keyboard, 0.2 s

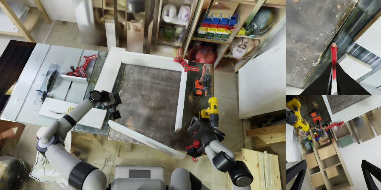R 263 750 226, 4 61 79, -86 -38 34, 89. L -166 1057 442, -4 99 17, -94 2 -34, 6. Camera 1172, 1 90 43, 100 -2 0

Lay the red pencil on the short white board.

L> a21 r2 s8 q2 j1 x6
